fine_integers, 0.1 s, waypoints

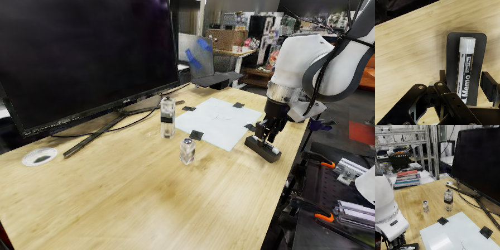R 337 2 42, 0 0 -100, 41 91 0, 50. Camera 281 606 416, 46 -72 -52, -82 -57 5
33705,218,4179,6565,30686,-10,5012

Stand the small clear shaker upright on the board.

35155,1825,10531,6570,30715,10,5739
